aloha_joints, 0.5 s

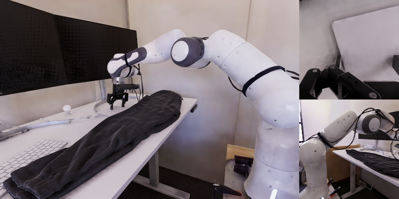R joints -19 49 8 -61 0 116 4, 780 -167 7, 12 9 -99, 28 95 12, 83. Camera 148 534 297, 47 -85 -25, -88 -47 -4
[-0.325, 0.854, 0.140, -1.060, 0.000, 2.032, 0.070, 0.95]

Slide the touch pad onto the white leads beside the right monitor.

[-0.308, 0.578, 0.132, -1.578, 0.005, 2.543, 0.150, 0.95]
